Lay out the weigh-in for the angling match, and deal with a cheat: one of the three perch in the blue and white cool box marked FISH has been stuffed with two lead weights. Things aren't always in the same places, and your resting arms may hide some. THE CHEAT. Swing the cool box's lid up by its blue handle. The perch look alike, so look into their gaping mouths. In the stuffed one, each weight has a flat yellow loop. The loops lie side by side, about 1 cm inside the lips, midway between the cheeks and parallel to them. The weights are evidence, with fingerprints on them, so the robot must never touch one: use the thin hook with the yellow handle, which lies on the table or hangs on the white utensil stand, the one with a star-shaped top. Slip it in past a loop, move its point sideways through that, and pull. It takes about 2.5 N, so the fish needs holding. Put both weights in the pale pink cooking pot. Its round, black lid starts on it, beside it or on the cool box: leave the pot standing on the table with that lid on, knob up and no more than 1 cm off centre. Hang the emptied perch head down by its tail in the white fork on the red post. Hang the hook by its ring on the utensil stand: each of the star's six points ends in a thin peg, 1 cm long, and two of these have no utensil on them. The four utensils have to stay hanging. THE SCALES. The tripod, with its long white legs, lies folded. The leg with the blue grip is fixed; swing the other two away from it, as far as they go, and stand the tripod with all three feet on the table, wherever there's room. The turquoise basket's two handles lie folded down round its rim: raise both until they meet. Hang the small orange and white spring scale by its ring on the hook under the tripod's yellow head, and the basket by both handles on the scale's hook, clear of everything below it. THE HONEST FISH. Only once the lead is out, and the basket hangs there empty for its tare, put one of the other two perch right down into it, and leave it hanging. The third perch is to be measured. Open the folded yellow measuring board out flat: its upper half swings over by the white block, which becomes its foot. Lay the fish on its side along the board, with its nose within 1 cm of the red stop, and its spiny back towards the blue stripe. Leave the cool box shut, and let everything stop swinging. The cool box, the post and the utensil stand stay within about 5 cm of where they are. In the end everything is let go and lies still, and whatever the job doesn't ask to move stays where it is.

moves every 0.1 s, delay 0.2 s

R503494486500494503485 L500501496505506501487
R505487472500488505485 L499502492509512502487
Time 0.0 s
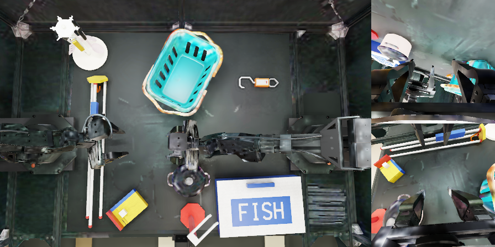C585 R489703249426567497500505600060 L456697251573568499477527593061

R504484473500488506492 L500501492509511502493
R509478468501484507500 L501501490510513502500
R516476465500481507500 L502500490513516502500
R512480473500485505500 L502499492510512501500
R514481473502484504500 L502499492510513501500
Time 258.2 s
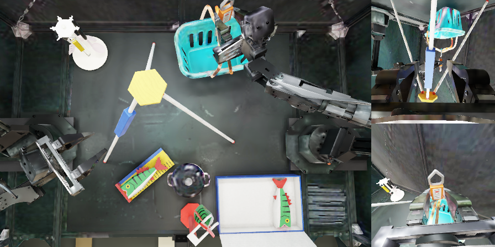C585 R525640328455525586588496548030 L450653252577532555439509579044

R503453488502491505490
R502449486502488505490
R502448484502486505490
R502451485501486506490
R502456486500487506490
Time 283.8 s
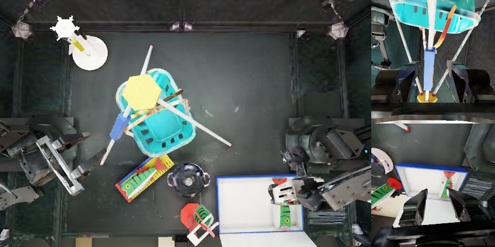C585 R576690214490599489598511515049 L450653252577532555439509579044

R514526497502505494500
R512525498502504494500
R511522501503503495500
R509521502503502495500
R508519503504501496500
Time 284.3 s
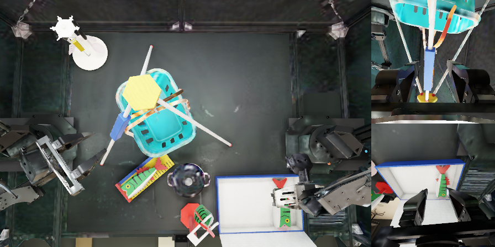C585 R580696210495599486600506505049 L450653252577532555439509579044

R508518504504501496500
R509518504504501496500
R509519505504501496500
R508517506504501497500
R506515507505500497500
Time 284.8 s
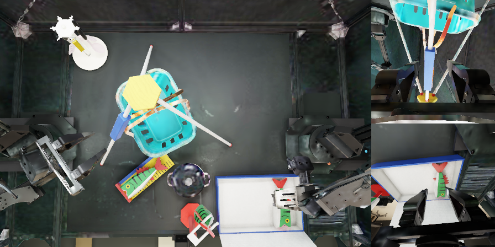C585 R582699207497599484600503501049 L450653252577532555439509579044

R505514508505499497500
R504513509505498498500
R504512509505498498500
R504512509505498498500
R504512510505499498500
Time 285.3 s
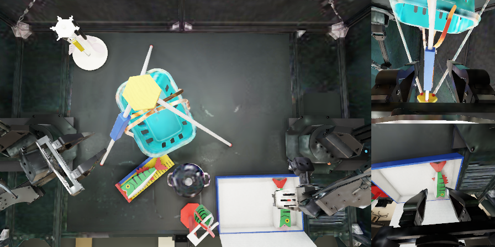C585 R583700207497599483600503500049 L450653252577532555439509579044

R504512510506498498500
R504511509505498498500
R504511509505498498500
R504511509505499498500
R504511510505499498500
R504511509505498498500
R504512510505498498500
R500505504503499500500
R497500499501500501500
R497501500
R498504502
R502515506505498499500
R505525509506497498500
R507533512508497497500
